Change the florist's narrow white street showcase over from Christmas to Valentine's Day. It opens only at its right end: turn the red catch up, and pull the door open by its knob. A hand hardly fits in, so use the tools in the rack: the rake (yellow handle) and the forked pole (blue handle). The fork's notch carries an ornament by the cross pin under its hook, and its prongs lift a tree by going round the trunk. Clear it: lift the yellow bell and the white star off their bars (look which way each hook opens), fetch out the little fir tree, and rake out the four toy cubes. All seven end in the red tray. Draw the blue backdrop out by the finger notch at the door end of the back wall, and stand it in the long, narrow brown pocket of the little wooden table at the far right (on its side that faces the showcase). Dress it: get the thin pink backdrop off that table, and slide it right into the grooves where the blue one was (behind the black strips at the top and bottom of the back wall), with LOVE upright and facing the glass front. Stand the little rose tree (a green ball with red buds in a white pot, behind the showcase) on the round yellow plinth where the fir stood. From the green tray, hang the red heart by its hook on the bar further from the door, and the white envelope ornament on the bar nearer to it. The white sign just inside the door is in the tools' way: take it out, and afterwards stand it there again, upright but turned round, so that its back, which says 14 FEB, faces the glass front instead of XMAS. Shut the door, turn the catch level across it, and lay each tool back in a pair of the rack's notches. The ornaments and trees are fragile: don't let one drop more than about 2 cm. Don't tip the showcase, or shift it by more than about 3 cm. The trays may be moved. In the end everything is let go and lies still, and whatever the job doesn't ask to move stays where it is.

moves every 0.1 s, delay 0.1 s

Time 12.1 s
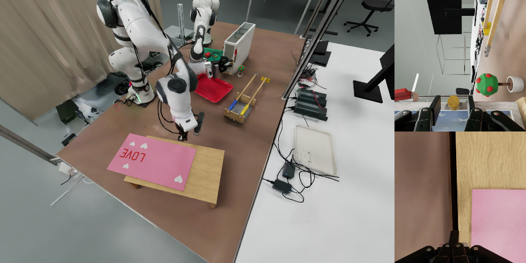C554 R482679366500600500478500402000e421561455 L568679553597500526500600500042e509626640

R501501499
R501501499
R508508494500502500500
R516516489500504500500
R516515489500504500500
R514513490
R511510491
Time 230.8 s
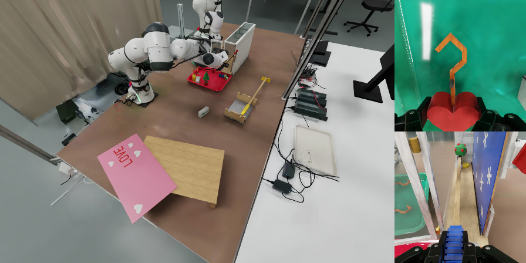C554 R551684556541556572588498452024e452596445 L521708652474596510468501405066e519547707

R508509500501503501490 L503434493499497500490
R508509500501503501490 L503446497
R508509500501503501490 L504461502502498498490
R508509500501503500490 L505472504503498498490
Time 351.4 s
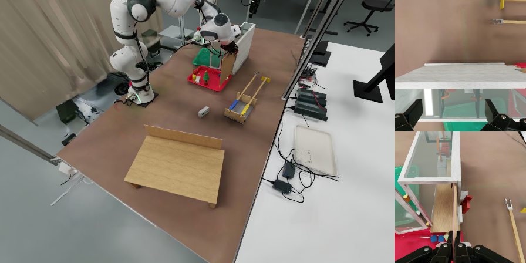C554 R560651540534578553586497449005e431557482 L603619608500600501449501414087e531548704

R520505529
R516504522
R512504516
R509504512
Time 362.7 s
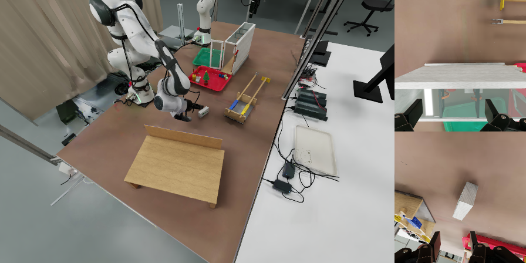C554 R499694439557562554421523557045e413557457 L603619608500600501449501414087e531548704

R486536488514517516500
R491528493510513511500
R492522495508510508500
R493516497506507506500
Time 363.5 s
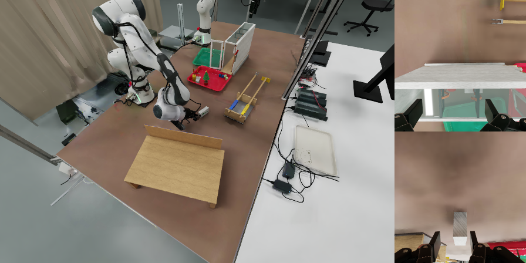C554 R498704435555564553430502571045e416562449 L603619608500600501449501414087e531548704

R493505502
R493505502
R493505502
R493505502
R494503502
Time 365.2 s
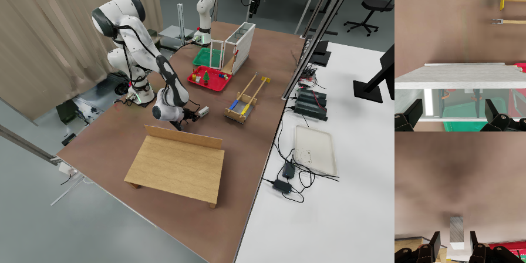C554 R496706435556564553431499573045e416563448 L603619608500600501448501415086e531548704

R514514514 L453513486500529500469
R516517516 L439517484500535500480
R517518516 L432518485500539500462
R517518516 L429518487500540500471
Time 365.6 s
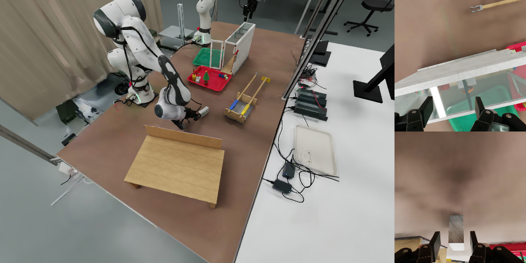C554 R499707438556564552432500573045e417563448 L591623602500600502426501433057e528548703

R514515511 L430517488499540500462
R510512506 L431517489499540500472
R507509501 L432518490499541501468
R506508498 L432518490499541501478
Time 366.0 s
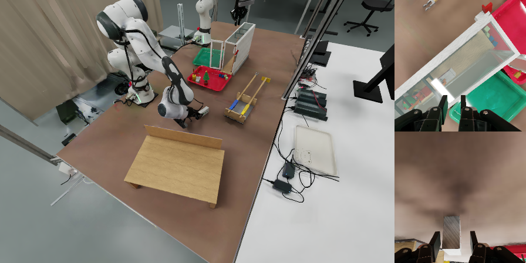C554 R501709442556564553431500573045e419565447 L571628595501600502405502470016e523547703

R506508498 L433519490499541501488
R505507499 L433519490498541501500
R504506500500499501460 L433519490498541501500
R502504499500499501460 L433518490498541502500
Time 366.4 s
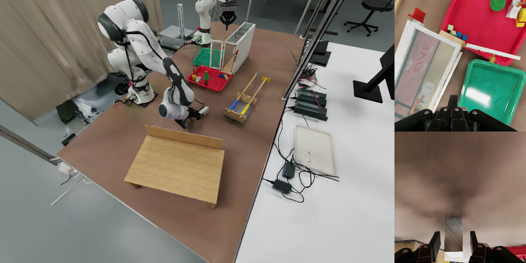C554 R503711442556564553431500573043e420566446 L549633588501600501402501519000e519547703

R500502499500499500460 L445522494499533501500
R499500499500499500467 L456526496499526502500
R498499499500500500475 L474531499499516502500
R498499499500500500475 L488534501500509502500
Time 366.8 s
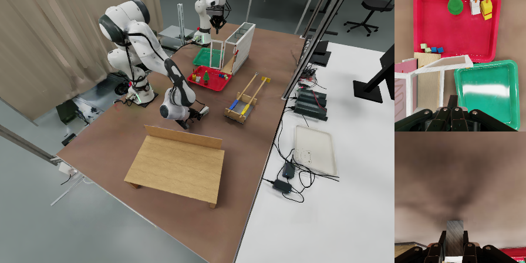C554 R503712442555564553431500572025e421567446 L534639585502600500412501547000e517547702

R498488499500500500475 L496531502500504501500
R498478500 L498527502
R508470516501498500490 L499521502
R519462534501495501490 L499516502
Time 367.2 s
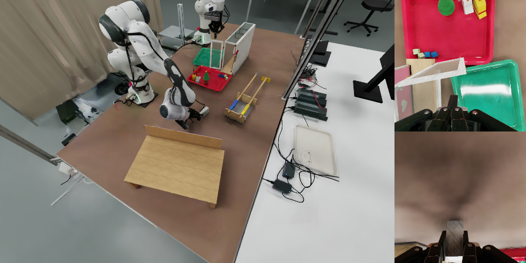C554 R504710441556564552431501572025e422566448 L533646585500600500413500550000e518548701

R532463558502493502490 L499511502
R540467576503491503490 L499508502
R544472586503491503490 L499506502
R544477586502493503490 L499505502
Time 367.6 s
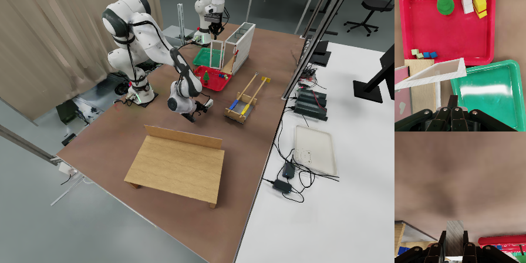C554 R514703456552563558425500566025e424563453 L533648585500600500414500550000e519548701

R544480581501494503490 L499504502
R545481578501494502490 L500503502
R546481576501495501490 L501501501
R547482576501495501490
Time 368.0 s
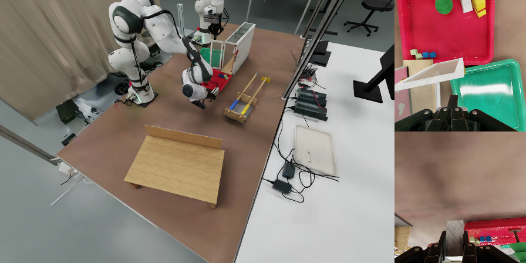C554 R528697485544563564418499557025e430563462 L532649586501600500414501551000e519548701

R547485578501495501490
R547487579501495501490
R544489582501496501490
R542490583501496501490
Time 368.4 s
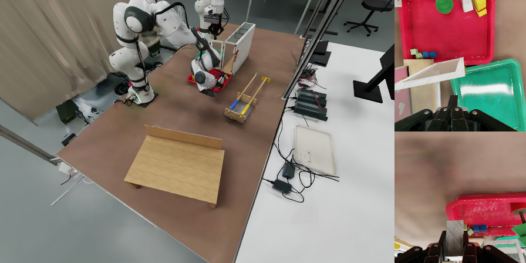C554 R539693506539564567414500551025e436564468 L533649586501600500414501551000e519548701

R536491585501496501490
R531491586500496501490
R526495575
R522499564500499501490
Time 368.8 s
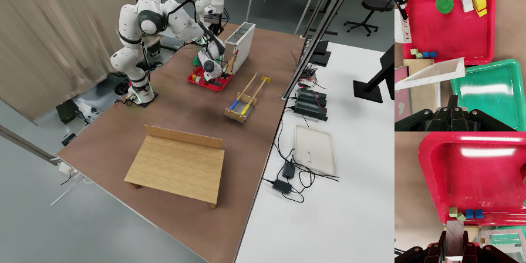C554 R547691532535564568411501545025e443568474 L533649586501600500414501551000e519548701

R520504546
R519507532
R518507521
R516505515
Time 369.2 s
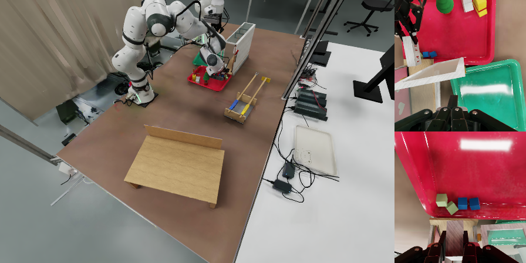C554 R551694548533565568410501543025e450572480 L533649586501600500414501550000e519548701

R513502511
R511500510
R509497507
R507495505
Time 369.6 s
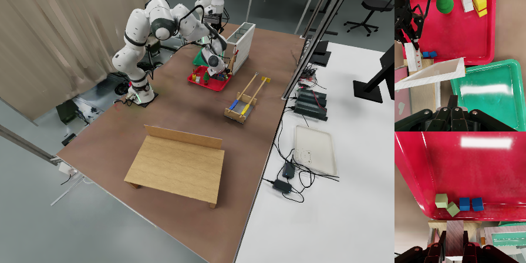C554 R553696551534564569410501543025e452575480 L533649586501600500414501550000e519548701

R505494504
R504494503
R504494503
R503495503
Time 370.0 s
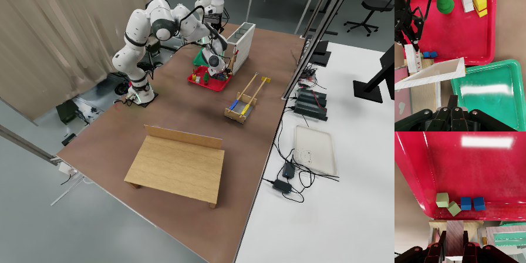C554 R555696551534564569410501544025e453576480 L533649586501600500414501550000e519548701

R502496503
R500498501
hold
hold
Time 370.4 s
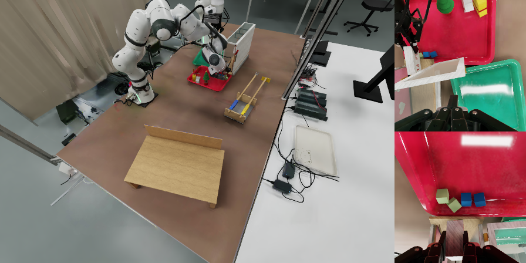C554 R555695552534564568410500545025e453576480 L533649586501600500414501550000e519548701

hold
hold
hold
hold
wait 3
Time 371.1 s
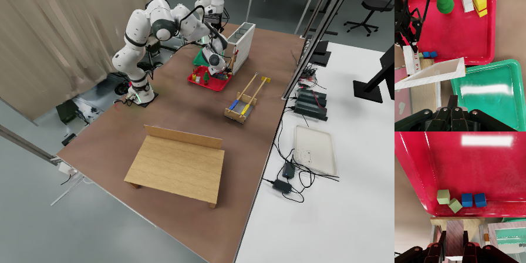C554 R555695551534564568411500545025e453576480 L533649586501600500414501550000e519548701

hold
R504501512
R509502523
R515503533
R520505538
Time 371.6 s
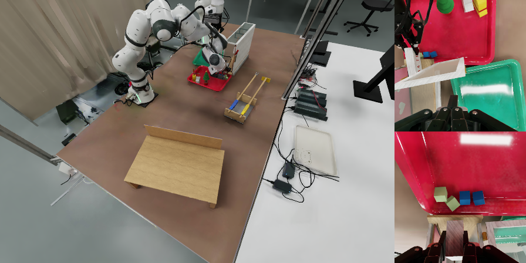C554 R555694554534564569410500544025e454577481 L533649586501600500414501550000e519548701

R521506536
R521507531
R519508523
R518510516
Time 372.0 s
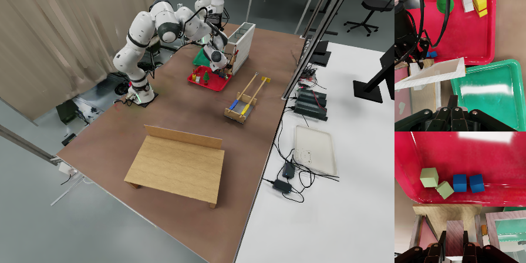C554 R559695566533564570410500543025e457581485 L533649586501600500414501550000e519548701

R515512509
R512513504
R510511502
R508508501
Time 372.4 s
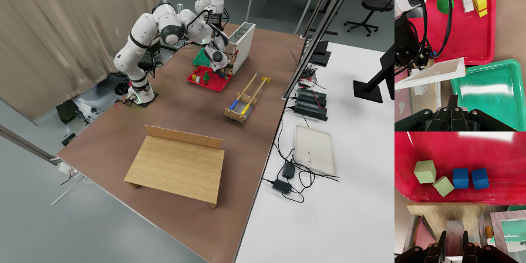C554 R561697568533563570410499544025e459584487 L533649586501600500414501550000e519548701

R507505501
R506503501
R506503501498500499516
R505503501498500500516
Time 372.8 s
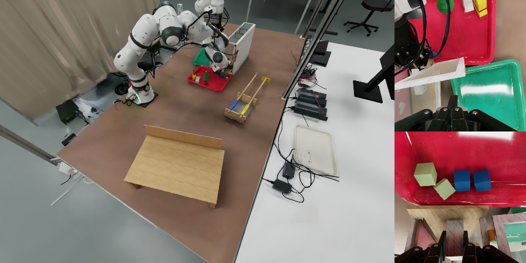C554 R562698568533563570410499544025e460585487 L533649586501600500414501550000e519548701

R504503501498500500516
R502502501499500500510
hold
hold
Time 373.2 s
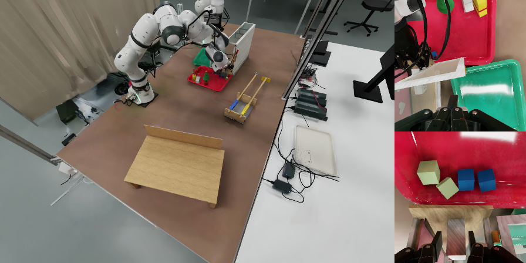C554 R563699569534564569410500544041e460585489 L533649586501600500414501550000e519548701

hold
hold
hold
hold
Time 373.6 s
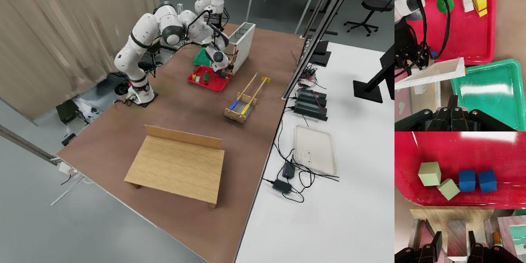C554 R563699568534564569410500544041e460585489 L533649586501600500414501550000e519548701

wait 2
R494495492
R488490484502499501500
R481484473
R473477464503498501500
R467470457
R462465453
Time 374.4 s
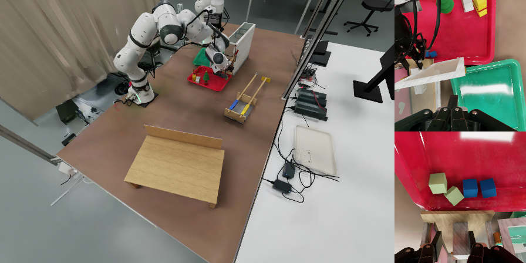C554 R561697560533564569411498545041e457581485 L533649586501600500414501550000e519548701

R462466458
R463470465
R467477476499498498500
R472482484499498498500
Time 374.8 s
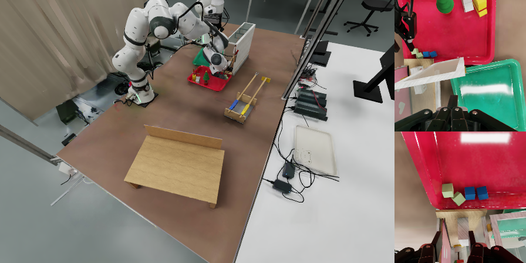C554 R556689547533563570411497545041e450573480 L533649586501600500414501550000e519548701

R479488492498498498500
R486492496498498498500
R489494498
R490496499
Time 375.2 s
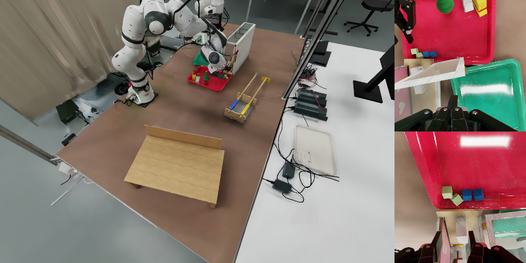C554 R553687545534564569411498545041e447570480 L533649586501600500414501550000e519548701

R490496499
R491496499
R491496499
R491496499
R492495499
R494495499
R496496499
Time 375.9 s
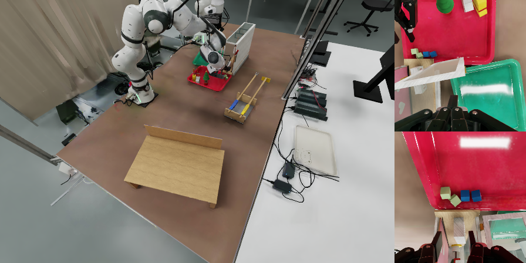C554 R551687545533564569410500544041e446568480 L533649586501600500414501550000e519548701

R498498500
hold
hold
hold
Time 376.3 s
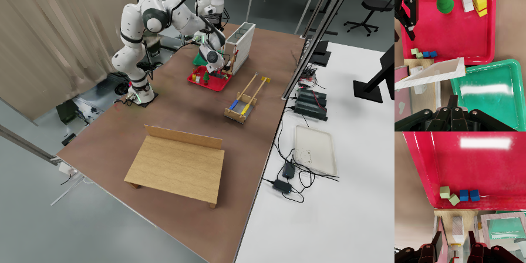C554 R551686545534564569410500544041e445567480 L533649586501600500414501550000e519548701

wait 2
R502501500
R502501500
R502501500
R502501500
R495494482
R489487464
R481474441500500500511
R473464425499500500511
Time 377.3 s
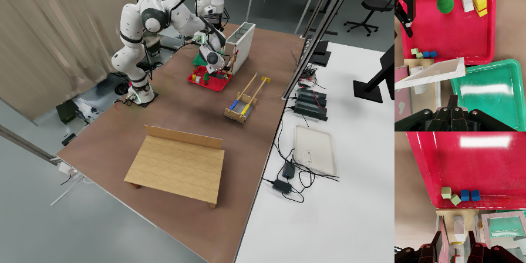C554 R550684539534562570411499545043e441565478 L533649586501600500414501550000e519548701

R470456423497500500528 L495501495
R469453429496499501519 L491501489
R471459447496499502528 L486501483
R474467462496499503519 L483502479
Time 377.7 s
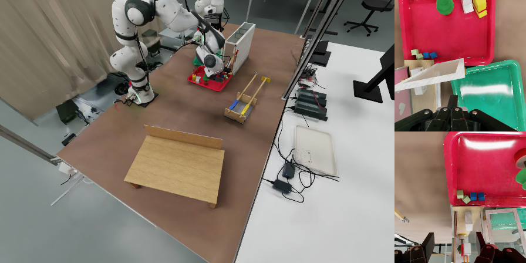C554 R546671516536561571410501544071e430558476 L532648584501600499414501551000e520548700

R479479475496500504515 L481502470
R482487483497500505506 L480503462
R486492488497500505507 L484503453
R488495489498500504500 L488504446
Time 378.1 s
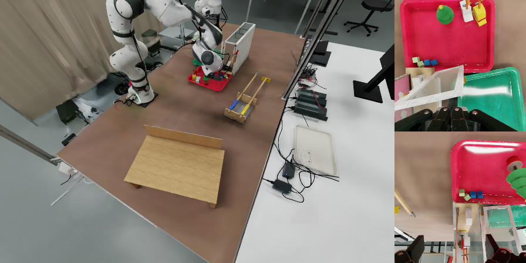C554 R543664510536562570410502544086e424555478 L527648577502600499414502551000e524551693

R490498492498501504500 L496505442499499500500
R491500494498501504500 L502506441498498498500
R492501495498500504500 L511506443496498494500
R492500496498500504500 L517506445494499491500
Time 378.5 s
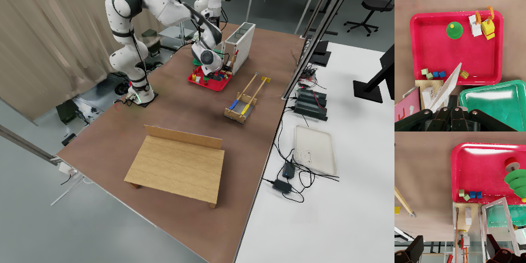C554 R543664509536562570410502544088e423554478 L529648562505600497414505551000e531556683

R493500496498500504500 L525504452492499488500
R493500496498501504500 L530503457491499486500
R494499497498501503500 L536501464490499485500
R495499499 L540501470488500484500
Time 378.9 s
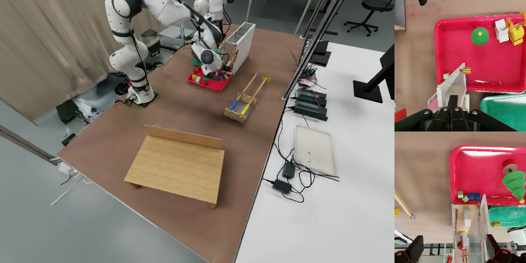C554 R542664508534563570410500544088e422554478 L540649552518598492415520549000e534561676

R497500500 L542501480488501484500
L543501489488501484500
L539502501489501486500
R501501501 L536501511490501487500
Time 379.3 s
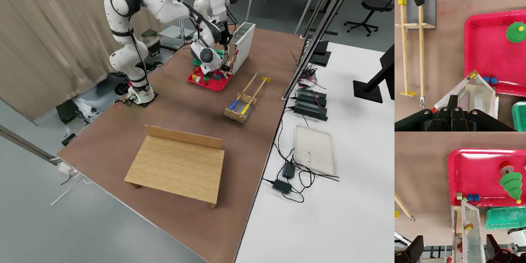C554 R540663507534564569410500544088e421553479 L553650546531594484419535547000e534561676

R502501501 L530498519492501490500
R502501501 L526496524494501493500
R502501501 L517495523496501495500
R502501500 L511495521497501496500
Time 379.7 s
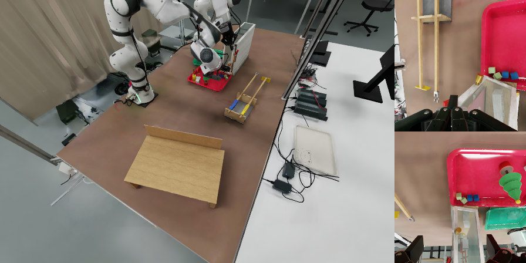C554 R540663508534564569410500544088e421553479 L563650549539590479422544544000e534559679

R502501500 L506496518497502497500
R502500500 L503498516497502498500
R502500500 L501498513498502498500
R502500500 L499499510498502498500
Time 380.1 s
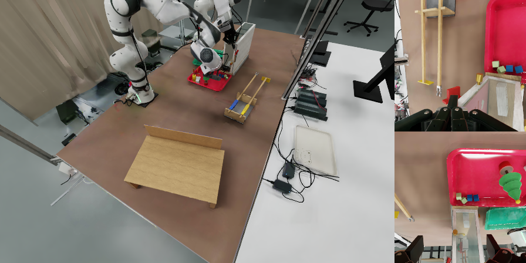C554 R540663508534564569410500544088e421553479 L567650553540589479422545543000e534557682

R502500500 L495495500498502499500
R502500500 L492492492498503499500
R502500500 L499491484498502499500
R502500500 L506491478498503499500
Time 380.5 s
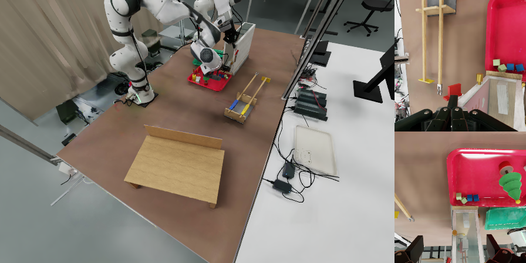C554 R540663508534564569410500544088e421553479 L567648553541589478422546543000e534557683

R502500500 L515497475
R502500500 L523505475
R502500500 L519516480
L512523485
